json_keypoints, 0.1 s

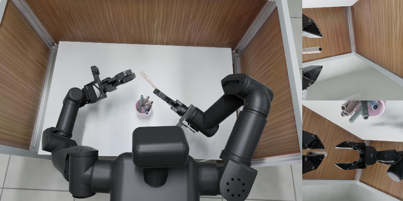R 390 2 231, 60 79 -11, -14 24 96, 12. L 486 126 223, 40 -88 25, -18 19 97, 59. Camera 8 14 1267, 31 1 -95, 4 -100 0
{"right": {"points": [317.9, -92.8, 244.6, 392.3, -1.7, 216.2, 388.1, 5.8, 246.7]}, "left": {"points": [437.7, 232.1, 193.5, 478.3, 133.4, 261.1, 492.9, 118.8, 184.9]}}

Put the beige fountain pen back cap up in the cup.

{"right": {"points": [326.0, -96.8, 235.0, 397.7, -1.3, 219.8, 393.7, 2.7, 239.1]}, "left": {"points": [437.5, 231.9, 193.5, 478.1, 133.3, 261.5, 492.9, 118.6, 184.6]}}
